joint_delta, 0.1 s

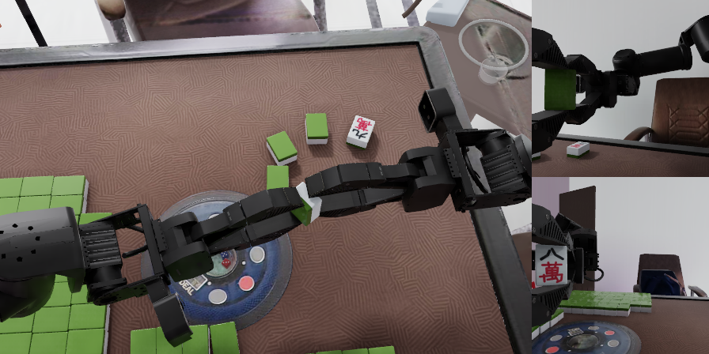R joints -57 -40 59 -57 -112 74 43, 456 -54 163, -8 100 -3, 2 -3 -100, 49. L joints -60 53 -86 -96 -34 -25 22, 442 -26 162, 30 -95 4, 2 -3 -100, 48. Camera 161 28 752, 49 -3 -87, -7 -100 0

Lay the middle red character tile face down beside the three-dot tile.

R500500500500499500499512 L500500500500500501500458
